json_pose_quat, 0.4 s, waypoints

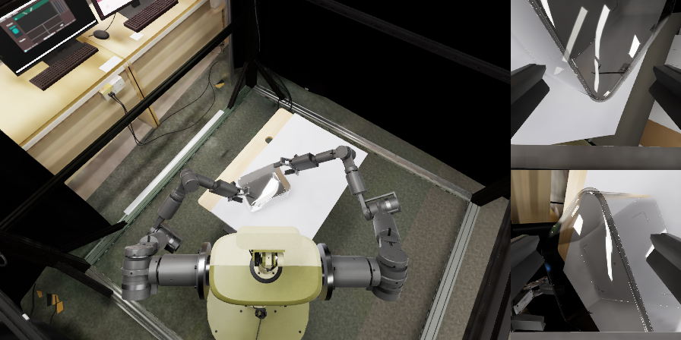R 540 -96 112, 7 75 -66, -5 -65 -76, 78. L 379 58 108, -5 -75 -66, -3 -66 75, 78. Camera -118 39 1387, 46 -1 -89, 1 -100 1
{"right": {"position": [0.540, -0.096, 0.112], "rotation": [0.415, -0.909, 0.038, -0.021], "gripper": 0.078}, "left": {"position": [0.379, 0.058, 0.108], "rotation": [0.415, 0.910, -0.025, -0.016], "gripper": 0.078}}

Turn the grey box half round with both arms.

{"right": {"position": [0.522, -0.113, 0.129], "rotation": [0.414, -0.908, 0.061, -0.029]}, "left": {"position": [0.398, 0.073, 0.127], "rotation": [0.414, 0.909, -0.035, -0.021]}}
